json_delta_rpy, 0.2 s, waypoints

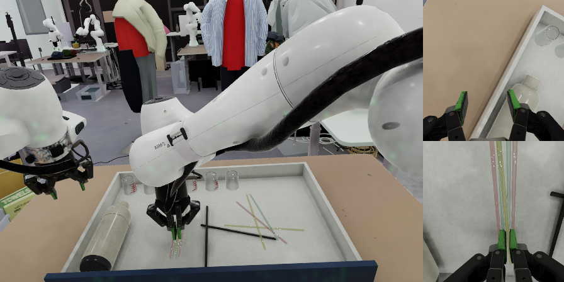R 432 78 39, -7 0 -100, 6 -100 -1, 4. L 469 341 158, 37 20 -91, 49 -87 0, 55. Camera -97 -48 556, 89 4 -45, 1 -100 -7

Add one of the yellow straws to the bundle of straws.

{"right": {"position": {"x": 0.7, "y": -0.1, "z": -4.3}, "rotation": {"roll": -0.2, "pitch": -0.4, "yaw": -0.1}, "grip": 0.02}, "left": {"position": {"x": 0.0, "y": 0.1, "z": 0.0}}}
